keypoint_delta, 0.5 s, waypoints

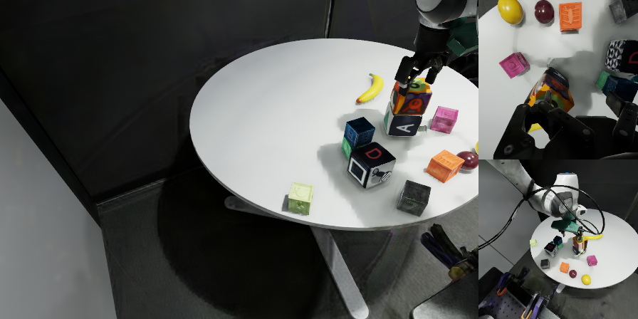R 406 470 670, 1 100 0, -89 1 -46, 88. Camera 655, -6 71 70, 100 9 0

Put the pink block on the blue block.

R639581543457501539542499461
